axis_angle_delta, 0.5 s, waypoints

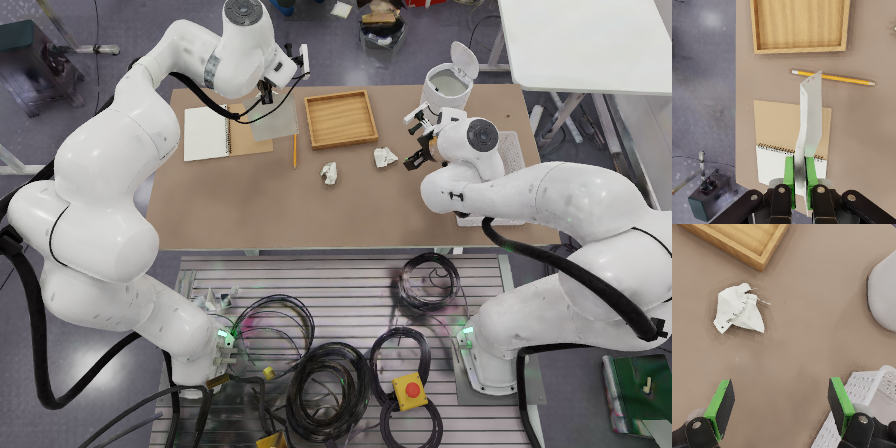R 471 -216 109, 48 19 -86, 60 -78 16, 82. L 558 199 264, 32 6 -95, -93 -17 -32, 9. Camera -213 16 1086, 43 1 -90, 0 -100 -1

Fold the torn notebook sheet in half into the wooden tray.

left position: 0.6 -7.0 -0.2; rotation: 0.35 0.01 -0.94 0.1; gripper: 0.0
